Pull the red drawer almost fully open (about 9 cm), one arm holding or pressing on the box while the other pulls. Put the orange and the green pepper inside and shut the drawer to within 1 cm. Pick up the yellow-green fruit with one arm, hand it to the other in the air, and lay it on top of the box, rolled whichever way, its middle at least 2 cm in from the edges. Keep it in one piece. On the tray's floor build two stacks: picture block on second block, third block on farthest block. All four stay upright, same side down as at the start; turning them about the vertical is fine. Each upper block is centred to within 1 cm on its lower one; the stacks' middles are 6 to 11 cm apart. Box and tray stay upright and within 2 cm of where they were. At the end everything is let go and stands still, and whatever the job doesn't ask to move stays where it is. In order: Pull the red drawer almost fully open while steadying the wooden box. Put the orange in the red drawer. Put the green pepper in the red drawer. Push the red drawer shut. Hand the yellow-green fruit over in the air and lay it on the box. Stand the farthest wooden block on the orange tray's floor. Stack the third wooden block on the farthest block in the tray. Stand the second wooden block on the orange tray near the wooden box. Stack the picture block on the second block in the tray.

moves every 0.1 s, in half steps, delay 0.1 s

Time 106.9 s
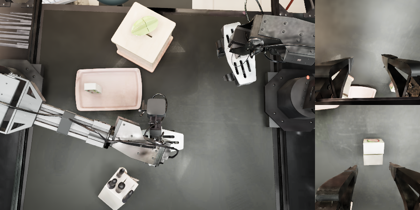C582 R500673251499599514600501499051 L548651302500600501478500597052

R502492500
R500494502
R500498502
hold
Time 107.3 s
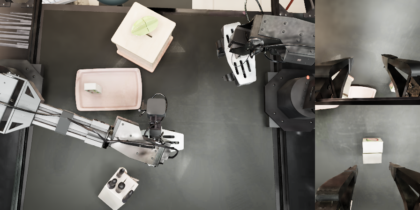C582 R501672251499599514600501499051 L548651302500600501478500597052

hold
hold
R500518502
R500532502
R500544502
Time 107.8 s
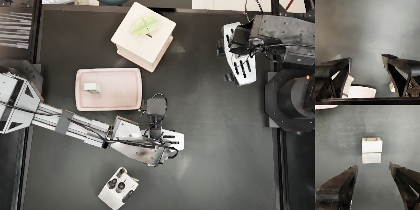C582 R501672251501599513600499499051 L548651302500600501478500597052

R496556502
R494562502
R492562504
R492546502
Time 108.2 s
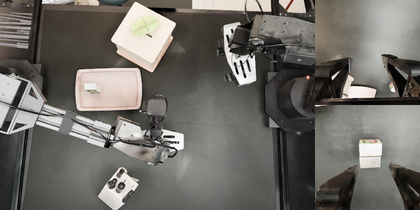C582 R502678251502599513600498499051 L548651302500600501478500597052

R492534502
R492526502
R490524502
R490524502
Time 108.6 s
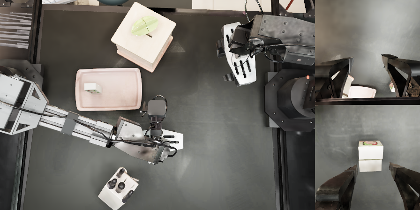C582 R502680251501599513600499499051 L548651302500600501478500597052

R492524502
R492518500
R496512500
R498506498
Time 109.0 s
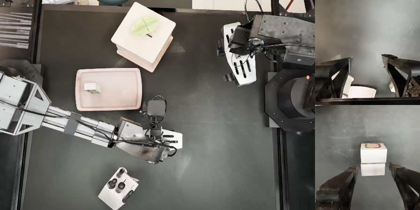C582 R501682251499599514600501499051 L548651302500600501478500597052

hold
hold
hold
R500498500500500500492
R500498500500500500492
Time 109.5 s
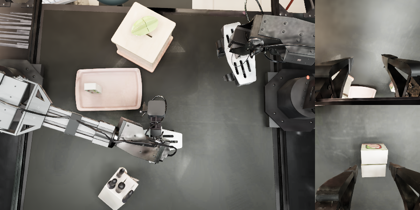C582 R501682251499599514600501499049 L548651302500600501478500597052

R500498500500500500484
R500498500500500500484
R500500500500500500484
R500500500500500500484
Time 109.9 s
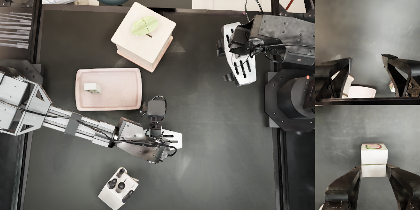C582 R501682251499599514600501499036 L548651302500600501478500597052

R500500500500500500492
R500500500500500500492
R502488488494500498492
R505476476488500496490
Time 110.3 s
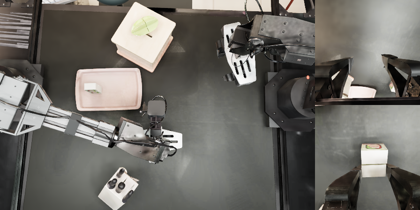C582 R501682251499599513600501500036 L548651302500600501478500597052

R503448476490500496490
R505418480496502496490
R496392496504502496490
R486378510508502498490
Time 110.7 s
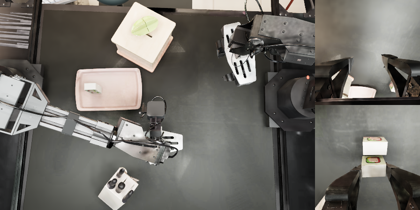C582 R500674249498599512600502500036 L548651302500600501478500597052

R462418549506500496490
R445464584
R435498610
R434510624500496496490
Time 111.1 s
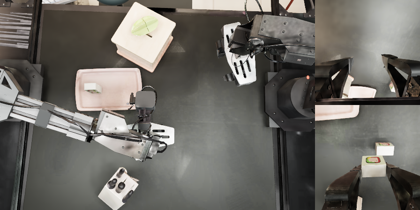C582 R491667260498599515600502500036 L548651302500600501478500597052

R430512622
R428514616
R429516610498498498490
R433516608
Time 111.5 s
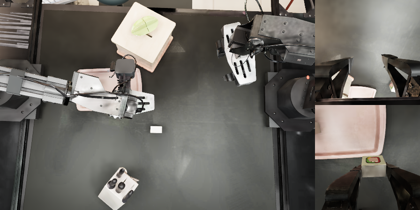C582 R478670281499599514600501501036 L548651302500600501478500597052

R452534578
R469554547
R487552518
R494546506
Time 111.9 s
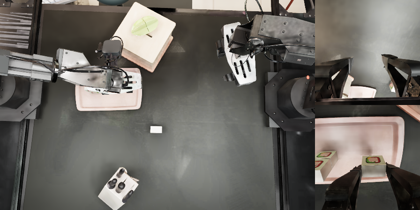C582 R472676291500599513600499503036 L548651302500600501478500597052

R494538506
R494532506
R496522504
R496516504
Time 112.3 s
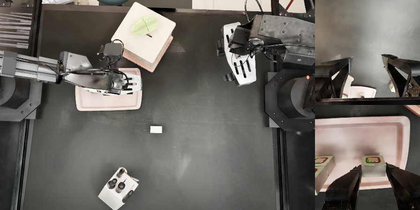C582 R472680291501599513600499502036 L548651302500600501478500597052

R496510504
R496510504
R496510504
R496510504
R496506504
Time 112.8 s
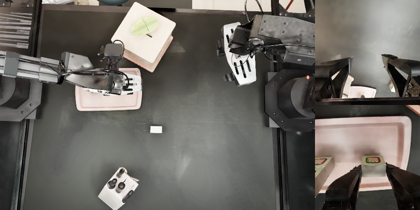C582 R472681291500599513600500502036 L548651302500600501478500597052

R496504502
hold
hold
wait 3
R500500500500500500518
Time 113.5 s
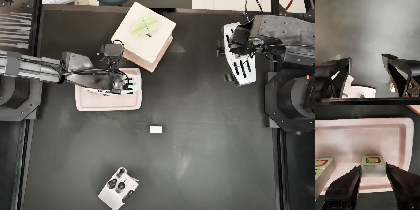C582 R472681291500599513600500502038 L548651302500600501478500597052

R500500502502500500518
R500500500500500500512
hold
hold
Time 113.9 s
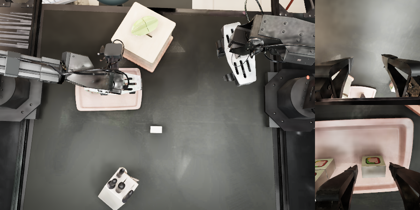C582 R472680291500599514600500502051 L548651302500600501478500597052

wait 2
R504478500500498496500
R508458500500498490500
R506420496500500496500
R504390492500500504500
R537404455
R573426416500504498500
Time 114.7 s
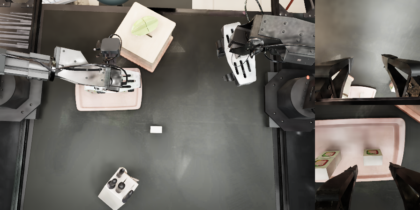C582 R473668291497599514600502504051 L548651302500600501478500597052

R594466385500506498500
R600492375500506498500
R598514379498506498500
R596524383
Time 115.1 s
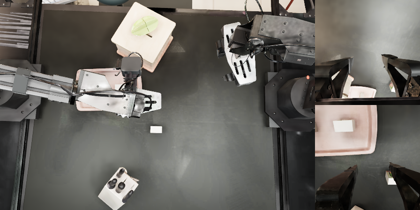C582 R490666271498599514600502501051 L548651302500600501478500597052

R577530408
R558528428
R533512457
R517496477
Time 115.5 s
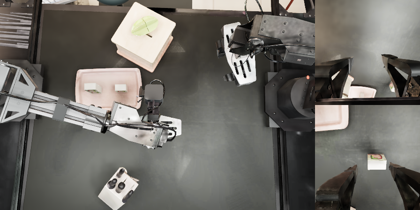C582 R500673259498599514600502500051 L548651302500600501478500597052

R510488488
R508486490
R504490492
R502492494
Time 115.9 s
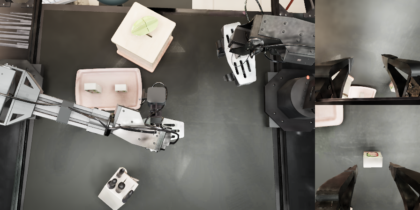C582 R501672258499599514600501500051 L548651302500600501478500597052

R502494496
R502494500
R502494500
R500496500
hold
R500496498
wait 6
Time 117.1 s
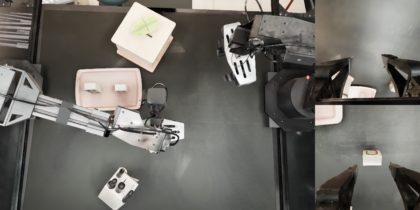C582 R501672258499599514600501500051 L548651302500600501478500597052

hold
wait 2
R500516500500502502500
R502530500
R500544502502504500500
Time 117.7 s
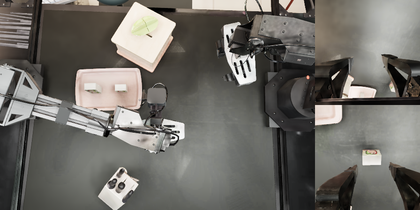C582 R502672257500599513600500500051 L548651302500600501478500597052

R498556502
R496560500
R494558500
R496544502
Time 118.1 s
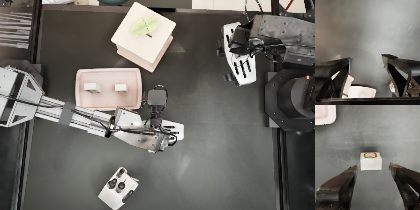C582 R502678257502599513600499498051 L548651302500600501478500597052

R496532504
R496522504
R494522504
R494522504
